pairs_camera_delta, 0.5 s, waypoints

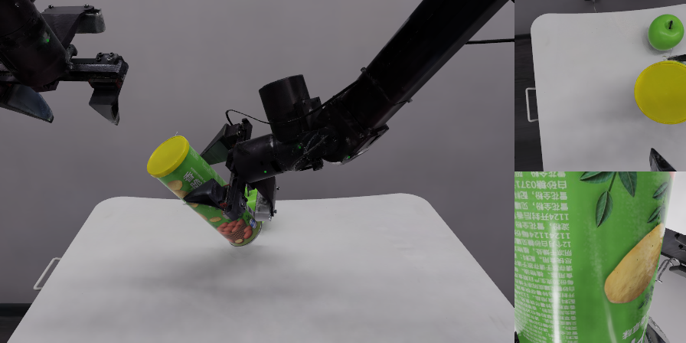R -91 11 627, -85 26 46, -11 76 -64, 65. L -221 -70 523, 10 49 87, 99 4 -14, 88. Camera 447, 0 -91 -42

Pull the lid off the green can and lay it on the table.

R: position x=-63 y=+6 z=-32 rotation rx=-11.8 ry=+0.9 rz=+34.9 grip=-40 | L: position x=+53 y=-10 z=+20 rotation rx=-24.9 ry=+7.0 rz=+11.7
